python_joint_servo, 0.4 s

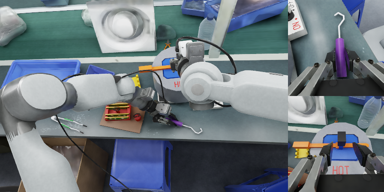R joints -129 -62 108 106 148 -10 68, 594 10 237, 70 10 -70, 14 -99 -1, 45. L joints 125 68 -52 -90 -81 -24 41, 428 24 11, -17 -65 -74, -97 25 0, 18. Camera 141 34 850, 44 15 -89, 8 -99 -12
right.servo_j([-2.255, -1.085, 1.881, 1.848, 2.581, -0.173, 1.179])
right.gripper.move(0.045)
left.servo_j([2.187, 1.190, -0.901, -1.573, -1.419, -0.418, 0.718])
left.gripper.move(0.018)

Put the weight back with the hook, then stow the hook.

right.gripper.move(0.046)
left.servo_j([2.073, 1.172, -0.904, -1.629, -1.406, -0.406, 0.740])
left.gripper.move(0.000)
